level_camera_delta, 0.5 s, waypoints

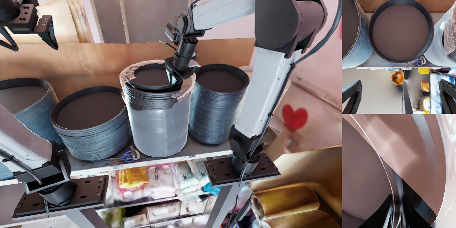R 10 293 574, -25 93 27, 62 37 -70, 12. L -374 114 447, -10 88 47, 99 2 17, 98. Camera 697, 0 62 78, 100 0 0

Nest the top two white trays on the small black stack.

R500498499500500500526
